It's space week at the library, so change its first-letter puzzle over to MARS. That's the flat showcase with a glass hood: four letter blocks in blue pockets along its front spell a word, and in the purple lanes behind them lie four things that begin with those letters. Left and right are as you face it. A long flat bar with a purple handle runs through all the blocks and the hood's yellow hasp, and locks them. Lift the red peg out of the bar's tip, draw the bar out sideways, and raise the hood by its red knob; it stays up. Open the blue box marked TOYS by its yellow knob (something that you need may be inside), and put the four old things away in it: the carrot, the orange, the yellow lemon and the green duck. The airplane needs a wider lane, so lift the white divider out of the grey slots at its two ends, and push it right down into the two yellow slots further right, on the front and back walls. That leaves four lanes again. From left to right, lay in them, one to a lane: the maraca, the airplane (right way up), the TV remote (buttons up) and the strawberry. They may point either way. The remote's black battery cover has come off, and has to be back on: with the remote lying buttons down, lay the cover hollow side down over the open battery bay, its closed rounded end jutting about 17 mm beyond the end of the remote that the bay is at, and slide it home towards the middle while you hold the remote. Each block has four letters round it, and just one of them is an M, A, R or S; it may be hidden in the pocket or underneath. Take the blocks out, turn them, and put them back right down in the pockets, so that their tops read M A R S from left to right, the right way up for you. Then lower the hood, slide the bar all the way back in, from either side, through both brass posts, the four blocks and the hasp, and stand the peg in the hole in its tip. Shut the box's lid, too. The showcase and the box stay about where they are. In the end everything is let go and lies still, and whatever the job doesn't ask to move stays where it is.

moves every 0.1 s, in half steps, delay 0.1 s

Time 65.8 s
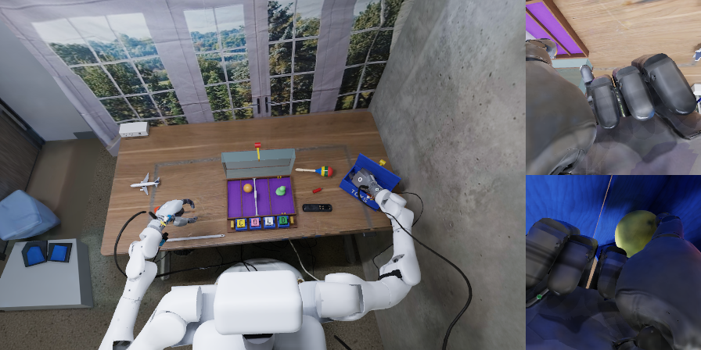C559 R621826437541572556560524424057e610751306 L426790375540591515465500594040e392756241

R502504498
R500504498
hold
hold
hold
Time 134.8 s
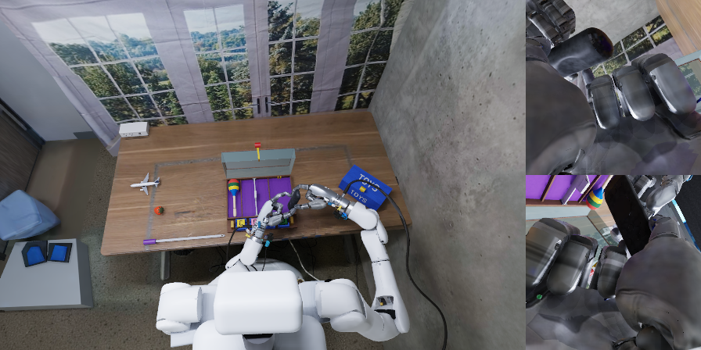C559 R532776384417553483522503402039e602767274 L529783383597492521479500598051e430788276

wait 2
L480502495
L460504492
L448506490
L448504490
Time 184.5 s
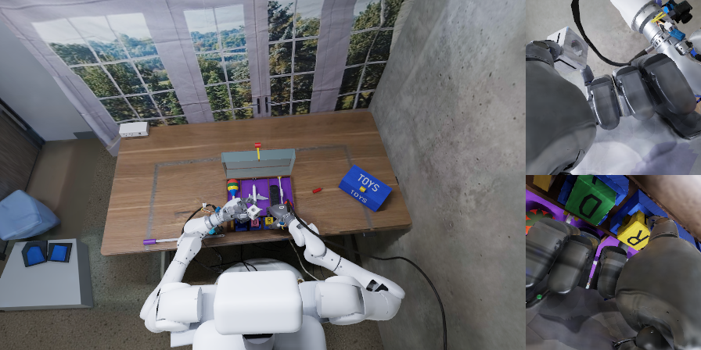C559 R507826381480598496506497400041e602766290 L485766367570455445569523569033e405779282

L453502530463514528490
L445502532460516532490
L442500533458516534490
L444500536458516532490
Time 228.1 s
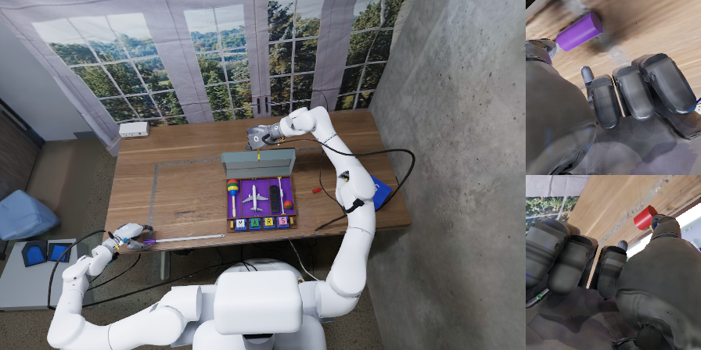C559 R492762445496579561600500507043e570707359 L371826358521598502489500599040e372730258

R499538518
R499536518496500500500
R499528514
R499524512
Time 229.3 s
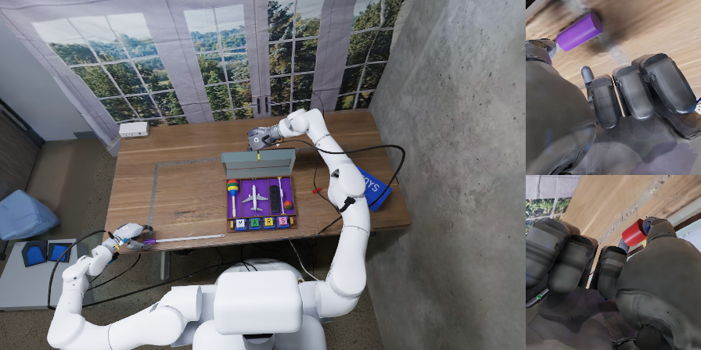C559 R492771449496581558600499507025e563706360 L371826358521598502489500599040e372730258

R498498502500500500495
R500498502500500500495
R500498500502500500495
R500498500502500500505
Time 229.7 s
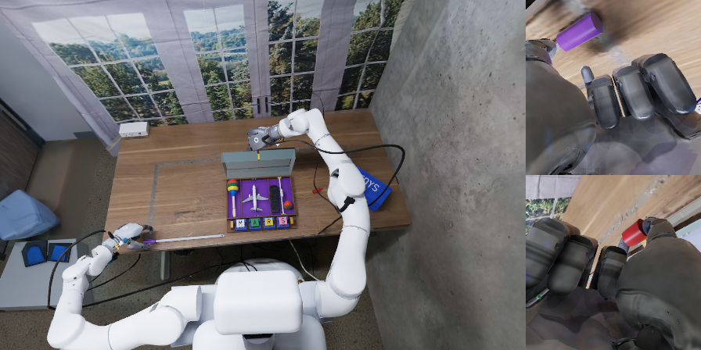C559 R492771449496581558600499507025e563706360 L371826358521598502489500599040e372730258

hold
hold
hold
R501496478
R502496454
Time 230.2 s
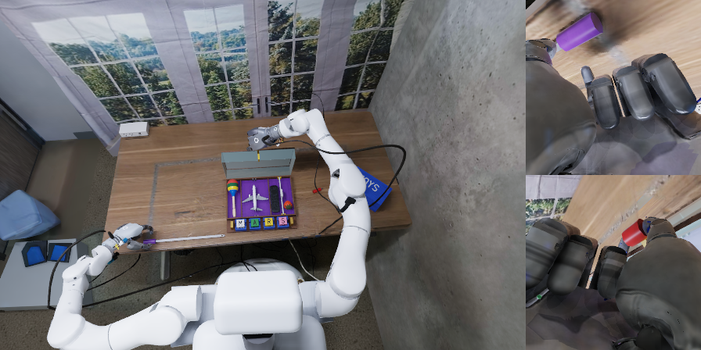C559 R492771449497581559600499507025e566707360 L371826358521598502489500599040e372730258

R505498434502498502500
R505500426504498502500
R506506420
R506510420504498502500e574524463
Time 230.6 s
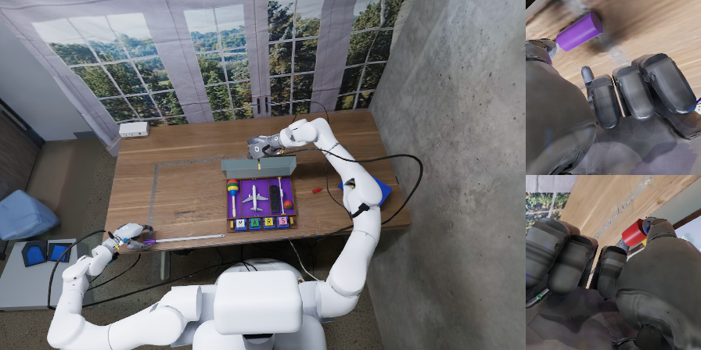C559 R493771435497579561600499506025e580714355 L371826358521598502489500599040e372730258

R506516422e570520461
R506520422504498500500
R506526422
R506530422502498500500
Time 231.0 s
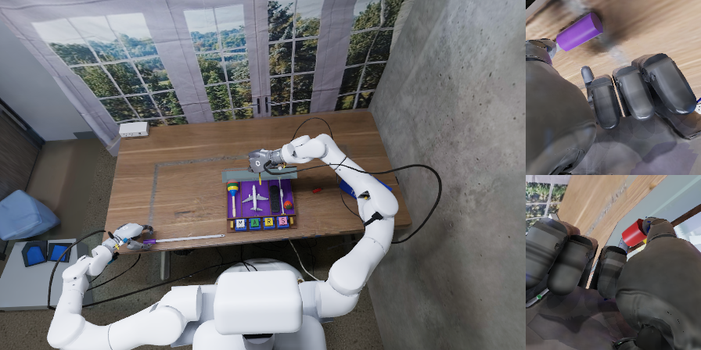C559 R494774424496577563600500506025e591718349 L371826358521598502489500599040e372730258

R503536424502498500500
R503540424502498500500
R503548424502498500500
R503552424
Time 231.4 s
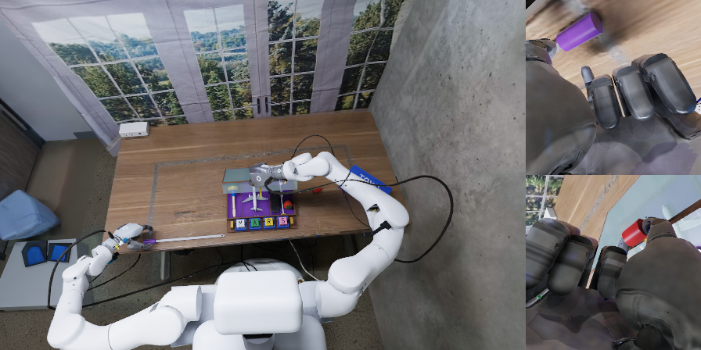C559 R495779411496575566600500506025e600723341 L371826358521598502489500599040e372730258

R503558428500498500500
R503562430502498500500
R503570432
R503576432498498498500
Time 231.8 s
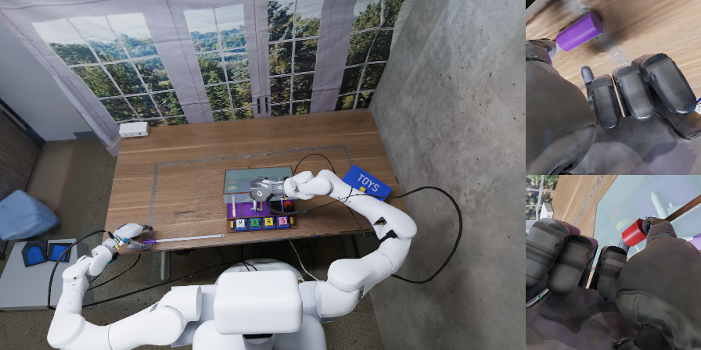C559 R496788401495572569600500506024e606728333 L371826358521598502489500599040e372730258

R503578440
R503580444500498500500
R504572456
R504564464
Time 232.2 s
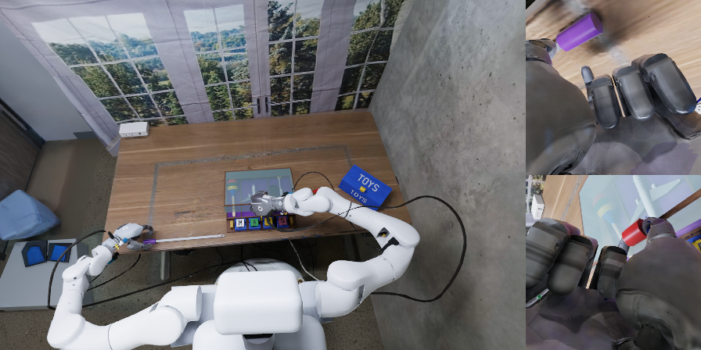C559 R496802390494571570600500508024e609733326 L371826358521598502489500599040e372730258

R503550474500500498500
R503540478
R503534482
R503534484
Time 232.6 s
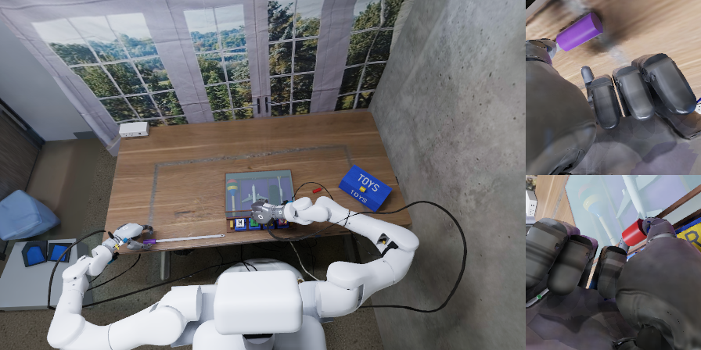C559 R496809387495571570600500508024e609736324 L371826358521598502489500599040e372730258

R503524488
R502514490e500512490
R502508492e500510492
R500508494
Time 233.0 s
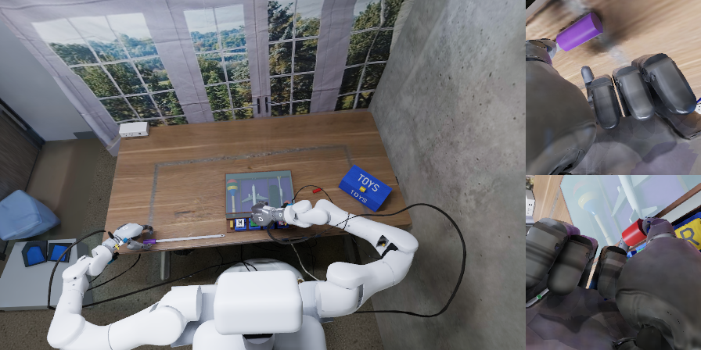C559 R497811387495571571600500508024e609738323 L371826358521598502489500599040e372730258

R500508494
R502508494
R502506494
R500504494
R500504494
R500504494
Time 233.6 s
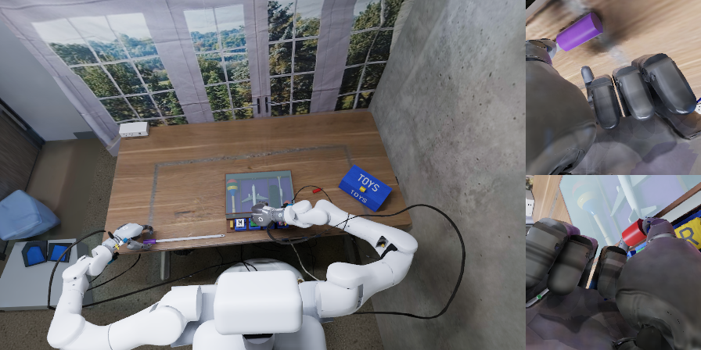C559 R497812386495571570600500507024e609738322 L371826358521598502489500599040e372730259

R500504496
R500502496
R502502496
R500502496
R500502496
R500502496
R500502496
R500502496
R500502496 L482514497
R500502496 L464526496
R500502496 L466536496
R500502496 L480536497e505534518
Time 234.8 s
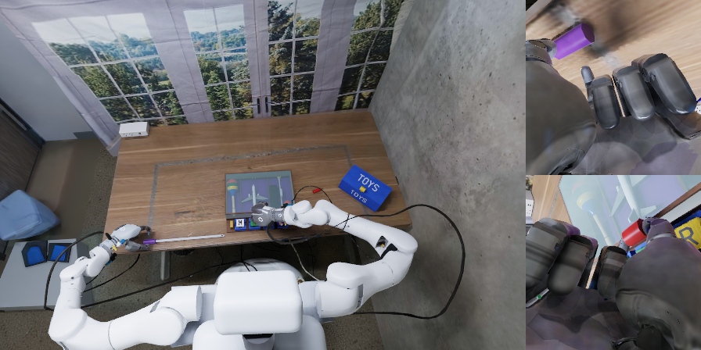C559 R497812386495571570600500507024e609738322 L367828358521598503489500599040e372731262

R500502496 L492530498e508538506
R500502496 L498520506
R500502496 L500508508502500500461
R500502496 L500504502500500500461
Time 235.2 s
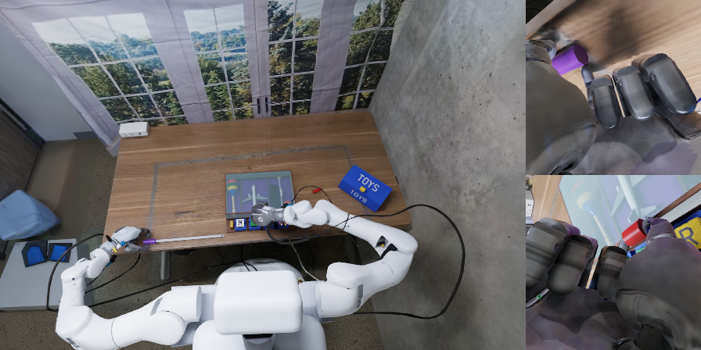C559 R497812386495571570600500507024e609738322 L366834358521598502489500599030e373736264

R500502496 L500500500500500500484
R500502496 L500500498500500500484
R500502496 L500500498500500500483
R500502496
R500502496
R500502496
R500502496
R500502496
R500502496
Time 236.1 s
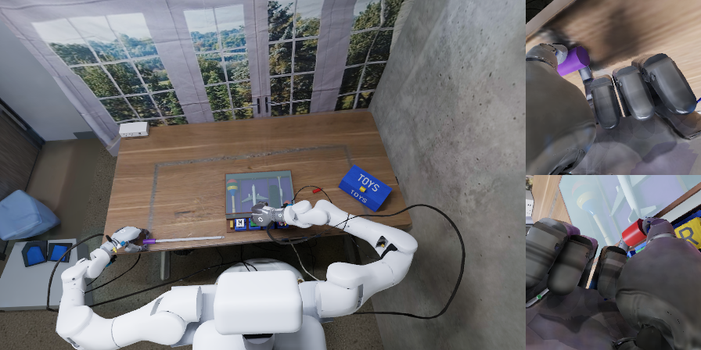C559 R497812386495571570600500507024e609738322 L366834358521598502489500599019e373736264

R500502496
R500502496
R500502496
R500502496
R500502496
R500502496
R500502496
R500502496500500500520 L500480502
R500502496500500500520 L500462504
R500502498500500500510 L501466530502502498490
R500498500 L504484552502504496490
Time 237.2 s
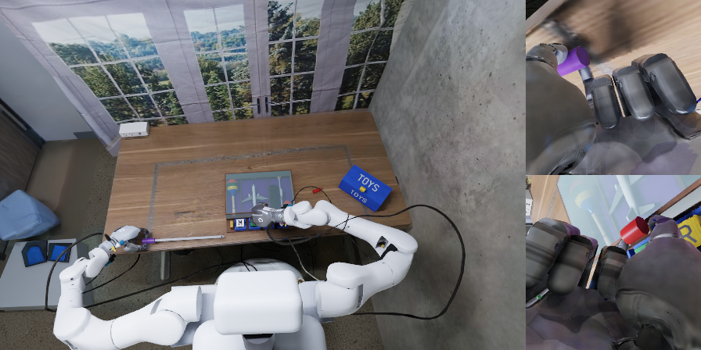C559 R497812386495571570600500507038e609738322 L366830359521598502489500599019e373735264

R500498502 L503498564500504494490e503542560
L503506568500504494490e511558567
L502498554504500494490
L498488534
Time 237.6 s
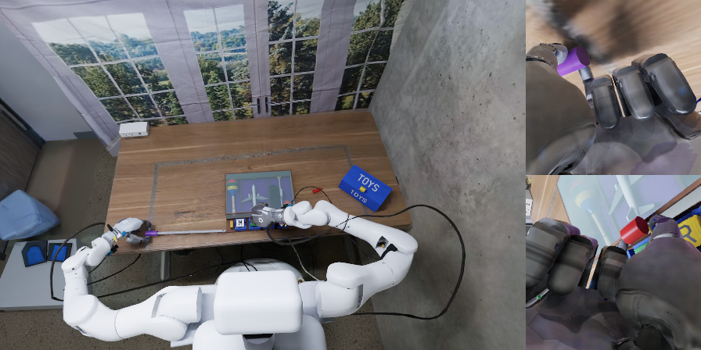C559 R497812386495571570600499507039e609738322 L367830370526597501492501600019e373741273

R501480488 L496494510
R503462476
R507454482496508504500 L498498502
R512460497492516508500 L498498502
